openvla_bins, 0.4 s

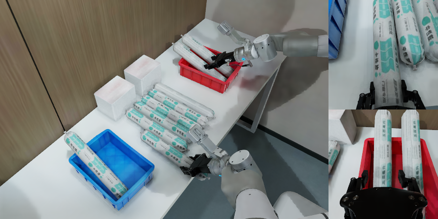R 202 -204 1260, -65 7 75, 56 -63 54, 59. L 83 188 1013, -55 11 83, 64 -59 50, 41. Camera 919, -1 -66 -75

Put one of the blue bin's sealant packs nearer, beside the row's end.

128 128 128 128 128 128 214 127 127 128 128 128 128 211
